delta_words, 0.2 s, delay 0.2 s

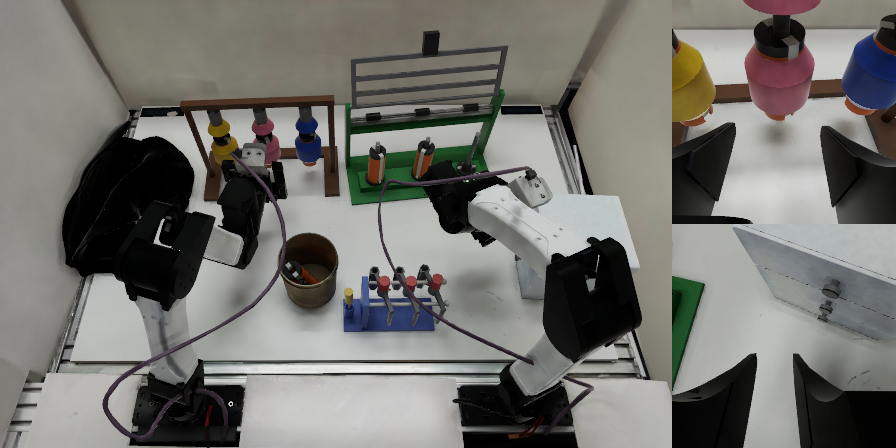R 310 813 497, 75 54 38, 37 14 -92, 29. L -179 848 666, 7 8 99, 100 -1 -7, 73. Camera 954, -1 85 52, 100 2 0

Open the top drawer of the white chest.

R right 28 up 8 near 17 tipnear 4 cw 7 tipright 3 close 2 L down 1 tipaway 0 open 1
